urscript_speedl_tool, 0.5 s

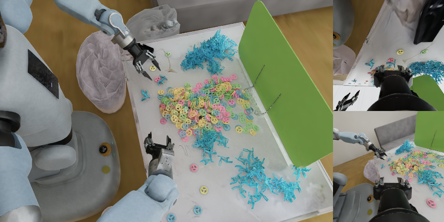R -29 896 366, -4 58 82, 96 25 -13, 63. L -53 963 699, 60 72 -36, 59 -8 80, 63. Camera 1005, 0 89 46, 100 0 0

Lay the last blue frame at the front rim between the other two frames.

speedl(in_tool([0.000, 0.000, 0.000, 0.00, 0.00, 0.00]), a=5) # right
rq_move(98) # right
speedl(in_tool([0.003, 0.001, 0.003, -0.02, 0.07, 0.12]), a=5) # left
rq_move(97) # left
